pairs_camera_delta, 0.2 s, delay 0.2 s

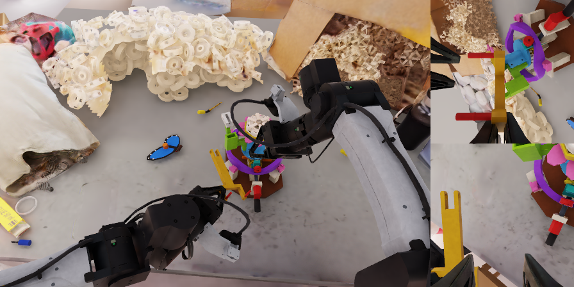R 98 17 621, -54 33 78, 83 3 56, 39. L 8 101 593, 55 -37 75, -43 64 63, 9. Camera 752, 0 -62 -78

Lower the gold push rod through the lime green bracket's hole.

R: position x=+48 y=-13 z=+29 rotation rx=+15.2 ry=-8.0 rz=-0.7 grip=+1 | L: position x=-28 y=+1 z=-2 rotation rx=-11.9 ry=+3.9 rz=-4.5 grip=-9
